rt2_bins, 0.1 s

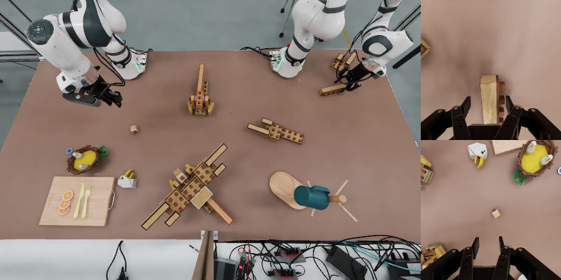R 412 -414 280, -1 0 -100, -21 -98 0, 43. L 143 822 25, 4 -26 -97, 97 24 -2, 70. Camera 827 28 939, -34 -2 -94, 0 100 -2

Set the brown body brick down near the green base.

0 128 128 128 128 128 128 133 128 128 128 128 128 128 54
